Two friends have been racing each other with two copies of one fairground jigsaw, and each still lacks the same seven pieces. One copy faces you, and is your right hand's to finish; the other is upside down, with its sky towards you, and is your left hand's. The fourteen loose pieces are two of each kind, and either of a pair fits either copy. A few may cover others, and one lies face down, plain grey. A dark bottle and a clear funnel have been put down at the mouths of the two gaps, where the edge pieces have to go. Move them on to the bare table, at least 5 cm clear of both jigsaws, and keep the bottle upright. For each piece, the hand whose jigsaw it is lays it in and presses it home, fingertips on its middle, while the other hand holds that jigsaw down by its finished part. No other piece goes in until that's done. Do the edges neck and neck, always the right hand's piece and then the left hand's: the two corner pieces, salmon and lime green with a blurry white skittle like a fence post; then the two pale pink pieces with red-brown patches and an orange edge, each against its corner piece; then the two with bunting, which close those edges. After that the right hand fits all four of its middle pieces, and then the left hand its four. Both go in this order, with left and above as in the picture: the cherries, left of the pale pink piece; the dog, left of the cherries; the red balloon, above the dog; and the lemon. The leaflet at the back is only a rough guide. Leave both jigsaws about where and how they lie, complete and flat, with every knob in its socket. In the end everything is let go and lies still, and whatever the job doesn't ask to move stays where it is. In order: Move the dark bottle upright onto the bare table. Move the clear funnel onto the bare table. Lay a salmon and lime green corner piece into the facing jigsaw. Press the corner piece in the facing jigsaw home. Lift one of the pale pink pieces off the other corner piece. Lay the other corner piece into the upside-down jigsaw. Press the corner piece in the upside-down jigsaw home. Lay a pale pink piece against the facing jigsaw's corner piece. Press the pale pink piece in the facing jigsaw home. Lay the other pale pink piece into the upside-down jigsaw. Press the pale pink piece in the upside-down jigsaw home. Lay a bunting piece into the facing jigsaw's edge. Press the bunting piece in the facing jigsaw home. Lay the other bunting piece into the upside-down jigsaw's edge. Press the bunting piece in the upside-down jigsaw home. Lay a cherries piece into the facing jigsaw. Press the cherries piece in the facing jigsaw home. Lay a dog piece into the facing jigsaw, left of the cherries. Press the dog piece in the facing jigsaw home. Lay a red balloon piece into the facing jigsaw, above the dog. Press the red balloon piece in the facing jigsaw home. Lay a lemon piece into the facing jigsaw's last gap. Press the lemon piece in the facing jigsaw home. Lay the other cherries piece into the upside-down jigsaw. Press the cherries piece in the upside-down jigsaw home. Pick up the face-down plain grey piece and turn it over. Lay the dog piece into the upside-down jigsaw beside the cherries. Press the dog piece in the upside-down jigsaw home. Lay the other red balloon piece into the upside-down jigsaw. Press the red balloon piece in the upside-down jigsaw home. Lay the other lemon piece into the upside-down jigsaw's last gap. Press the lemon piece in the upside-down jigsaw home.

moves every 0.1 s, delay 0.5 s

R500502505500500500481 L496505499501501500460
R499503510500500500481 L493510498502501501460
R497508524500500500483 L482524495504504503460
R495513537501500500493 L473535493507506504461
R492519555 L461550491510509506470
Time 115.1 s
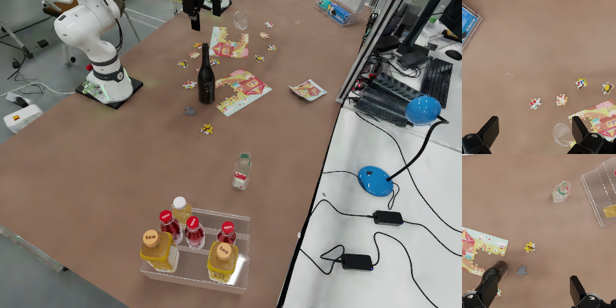C556 R490592412504600496448498415089e387549473 L612594641499600498457498410089e515552703

R489522568501501500500 L452560490512512506480
R487526578 L447567490512513507489
R485528582 L445570491512513507500
R484529582501502498500 L445570493512513507500
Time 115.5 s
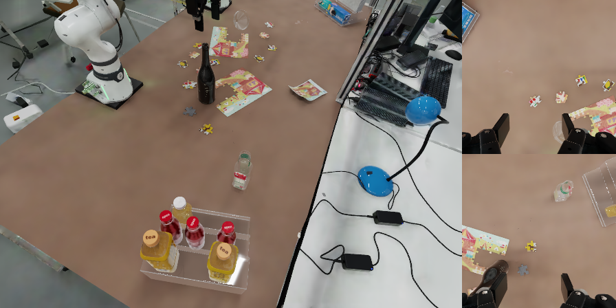C556 R490593414503600496448498414070e386549474 L610598640496600500456498410063e514552702

R483530581502502498500 L447570494512513508500
R483533578502502499500 L448569493511513508500
R484536576502502499500 L450570491511513509500
R486545567 L451572491510513510500
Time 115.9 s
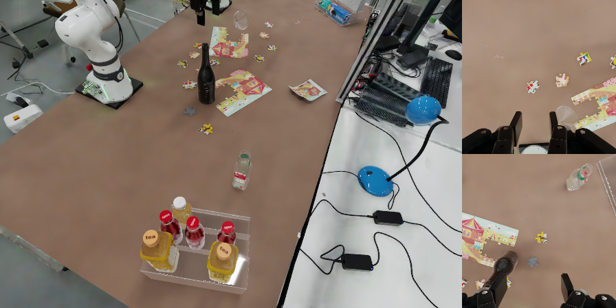C556 R490599433501600497449498414070e380548479 L596616635486598512446503416037e513552700

R487553559501502498500 L452573492510513510500
R489556540501502498500 L455574498510512511500
R490555524502503499500 L457574504510512511500
R492542510502503499500 L465566512508511510500
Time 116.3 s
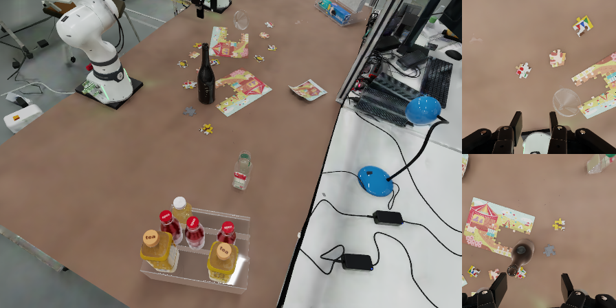C556 R487607459500600499449499414070e371549485 L578638632477594527435506424037e513553697

R494530503502503498500 L473558518507510509500
R496516502501502498500 L483541517504508507500
R497507502 L491527514502506505500
R498501503 L498513508500505502500
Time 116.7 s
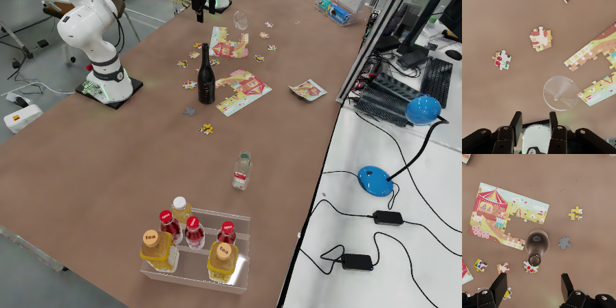C556 R485622476499600499450499414070e366550488 L562660630469586540425504434037e517556691

R498499503 L502505504499504500500
R498499503 L504500501498503499500
R497499502 L504500500498503499500
R497500501 L504500500498503499500
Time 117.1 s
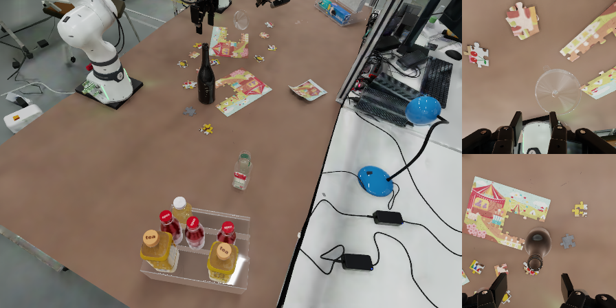C556 R484632477499600500449500414070e365550488 L552677635464579550421502439037e522559685

L504500500498503499500
L502499501
hold
L500498502
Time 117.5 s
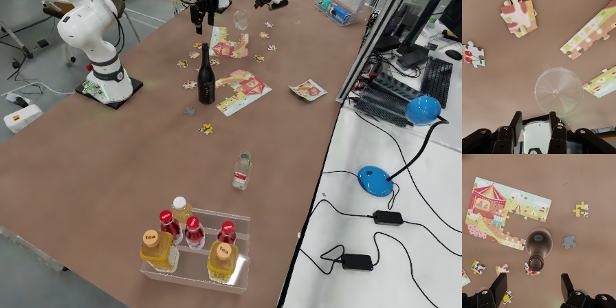C556 R484632477500600501448501414070e365550488 L551679636463578551420501440037e523560685

L499498501
hold
hold
hold
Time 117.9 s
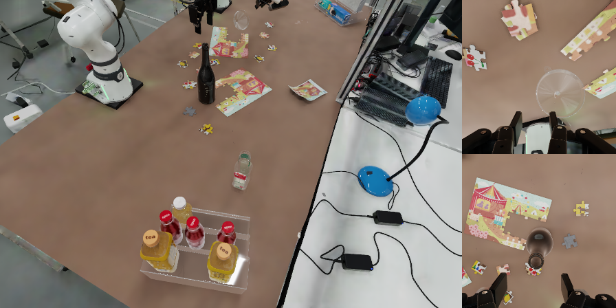C556 R483632478501600501448501415070e363550489 L552680636464578551419500442037e523560685

hold
hold
hold
hold
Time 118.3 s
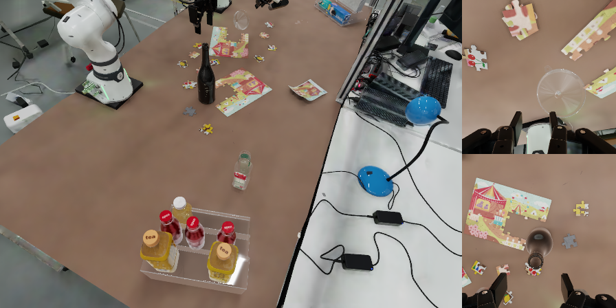C556 R483632478501600501448501415070e363550489 L552679636465579551418500443037e522560685

hold
hold
hold
hold
hold
hold
R502499501
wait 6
R499503500 L499503501
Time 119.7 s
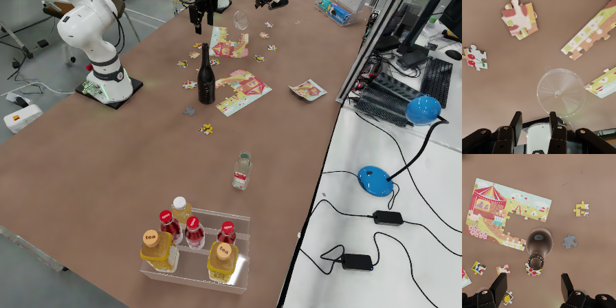C556 R483632478501600501448501415070e364550489 L552679636465579551418500443038e522559685

R499507499 L498506503
R500517499 L495513507
R500526499 L492520512
R499539499 L488528518
R498548499 L485535523
R497548499 L483539526
R496545499 L483541529
R496533500 L484540530
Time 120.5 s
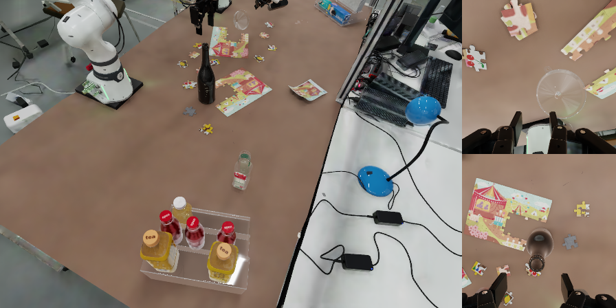C556 R484633478500600501448501415070e365550489 L551681637465579550418500443038e522559685

R496523500 L485540530
R496513500 L487535527
R496507500 L489530523
R496504500 L493521518
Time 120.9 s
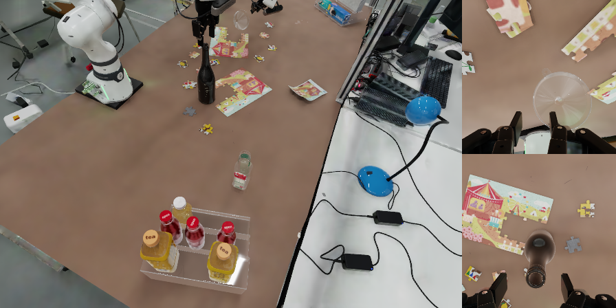C556 R485646478500600501448501415070e368550488 L547691642465579550418500443038e522560685

R496503500 L497515513
R496503500 L500508509
R496502500 L502505506
R496501500500500499460 L503503504501498498462
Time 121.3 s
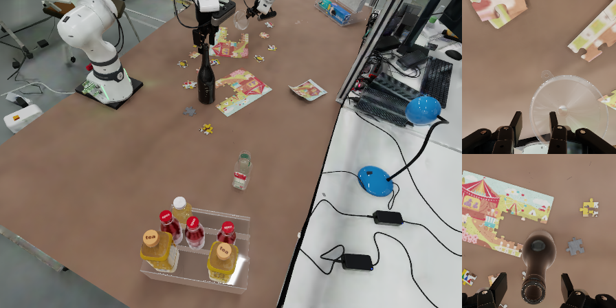C556 R485652477500600501448501415070e370549487 L541702650465579550417499444038e523560685

R497499500500500499460 L503502504501498498462
R498498500500500499460 L503502504501498499464
R499498500500500500460 L503502504501499499474
R499499500500500500460 L503502503501499499483
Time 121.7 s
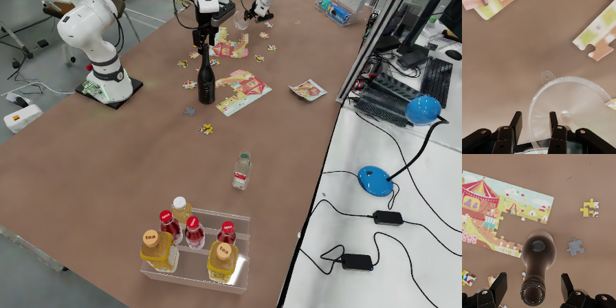C556 R485653477500600501448501415070e370549487 L539707653465579550417499444038e524561684

R500500500500500500461 L502502502501499499493
R500500500500500500470 L501501501
R500500500500500500470
R500501500500500500470
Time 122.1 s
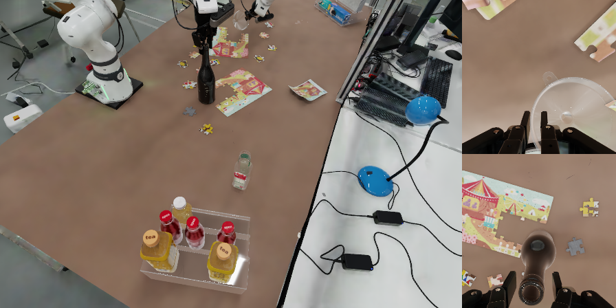C556 R484653477501600501447501415044e369549488 L539707653465579550418500443011e524561684

hold
hold
hold
R500496500 L500496501
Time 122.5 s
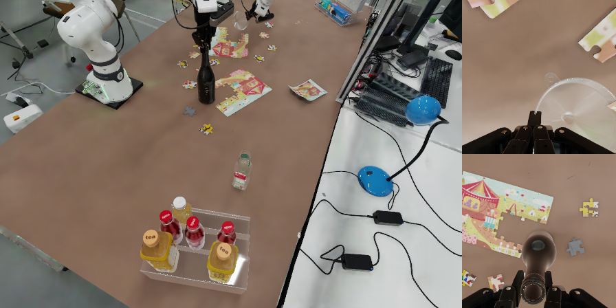C556 R484653477501600501447501415030e369549488 L540707653465579551418501442002e524561685

R500491500 L500491501
R495481493 L506480506
R490471485 L512469511
R478468468 L527465525
R469465452 L539464537
R463470441 L548470546499501502498
R458475436 L550477551499502503498
R456481434 L550483552499502504498
R455484435497499500490 L549486550499502504498
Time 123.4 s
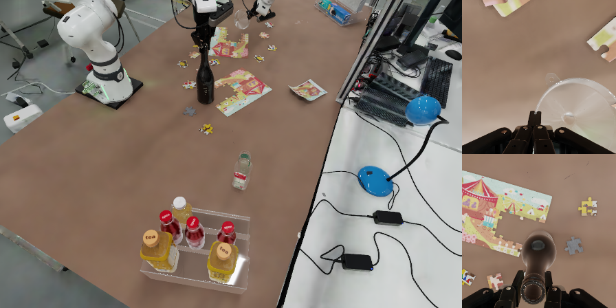C556 R482652476500600502447501415030e367550488 L543705655466579551419503442002e524560686

R456485436497499500490 L550487547499502504498
R457485436497499500490 L553488545498502504498
R457485436497499500490 L555490543498502504498
R457484435497499500490 L556493543498502504498
